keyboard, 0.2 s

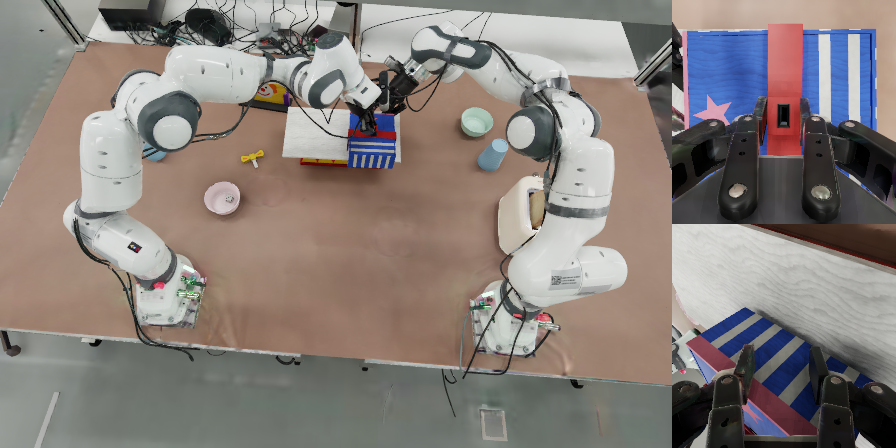R 152 1026 855, -61 72 -34, 77 64 -1, 40. L 134 973 755, 40 92 -3, -5 -2 -100, 24. Camera 1190, 2 92 40, 100 -2 0

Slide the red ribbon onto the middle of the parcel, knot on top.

R> x1 L> x24
